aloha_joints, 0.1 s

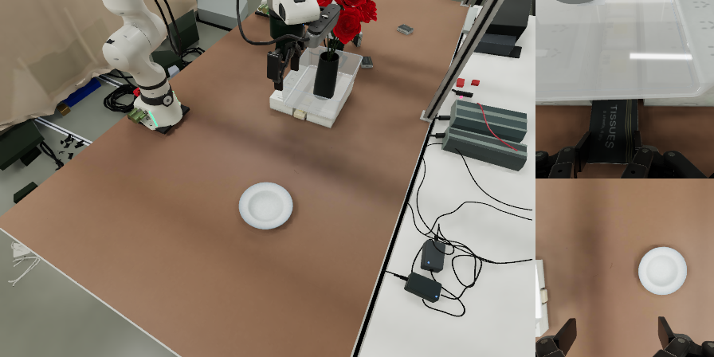R joints 7 4 -13 -93 1 98 -5, 586 -579 426, 3 -1 -100, 0 -100 1, 88. L joints -12 43 -31 -112 -54 168 110, 493 71 23, 1 -58 -82, -100 -4 1, 48. Camera 855 -1141 872, -30 50 -81, 87 49 -2
[-0.212, 0.751, -0.535, -1.954, -0.944, 2.935, 1.921, 0.55, 0.124, 0.074, -0.223, -1.615, 0.011, 1.708, -0.088, 1.00]

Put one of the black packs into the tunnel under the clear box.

[-0.247, 0.761, -0.510, -1.928, -0.923, 2.923, 1.895, 0.55, 0.124, 0.074, -0.223, -1.615, 0.011, 1.708, -0.088, 1.00]
